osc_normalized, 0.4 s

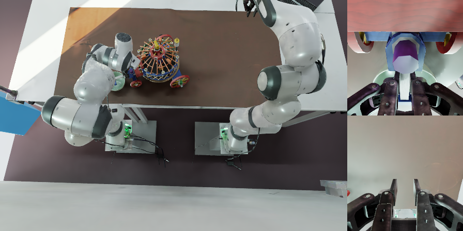R 543 -372 375, -1 -4 -100, 1 -100 4, 28. L 318 350 82, -10 25 -96, -92 -38 -1, 16. Camera -219 11 1142, 25 1 -97, 3 -100 0

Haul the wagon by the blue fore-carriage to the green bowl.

[0.000, 0.000, 0.000, 0.000, 0.000, 0.000, 0.38, -0.002, -0.001, 0.005, 0.000, -0.004, -0.002, 1.00]
